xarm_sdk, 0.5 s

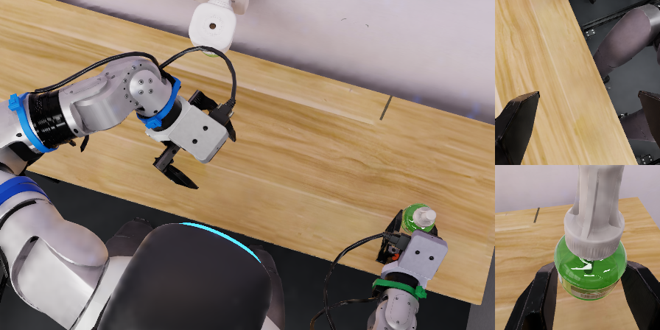R 279 -215 100, 90 11 -43, 11 -99 -3, 46. L 203 87 221, -11 -64 -76, -99 17 1, 79. Camera 81 -33 1091, 16 8 -98, 47 -88 0
right.set_servo_cartesian([279.2, -215.1, 100.2, -176.2, -64.7, 2.6])
right.set_gripper_position(492)
left.set_servo_cartesian([203.1, 86.7, 220.7, 179.5, -40.3, -99.4])
left.set_gripper_position(839)

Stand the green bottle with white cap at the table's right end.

right.set_servo_cartesian([279.8, -230.6, 44.1, -179.4, -64.4, -9.8])
right.set_gripper_position(22)
left.set_servo_cartesian([203.2, 86.8, 220.8, 179.8, -40.3, -99.4])
left.set_gripper_position(847)
